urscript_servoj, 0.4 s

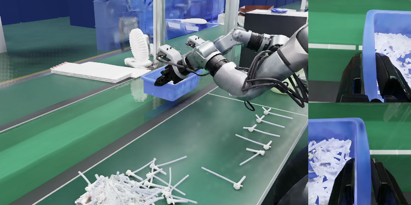R joints -70 -10 12 30 45 50 -31, 456 -63 90, 80 3 -60, 3 -100 -2, 18. L joints -58 21 -6 13 -48 59 36, 441 132 91, 80 3 -60, 4 -100 1, 17. Camera -124 890 420, 56 -73 -39, -79 -61 0
servoj([-1.2178, -0.1795, 0.2117, 0.5155, 0.7843, 0.8795, -0.5461]) # right
rq_move(199) # right
servoj([-1.0140, 0.3723, -0.0966, 0.2218, -0.8378, 1.0223, 0.6287]) # left
rq_move(203) # left

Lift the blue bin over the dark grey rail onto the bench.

servoj([-1.0786, -0.1748, 0.1847, 0.2176, 0.8578, 0.9953, -0.6886]) # right
rq_move(255) # right
servoj([-0.8971, 0.3595, -0.0350, -0.0266, -0.9257, 1.1256, 0.7520]) # left
rq_move(255) # left
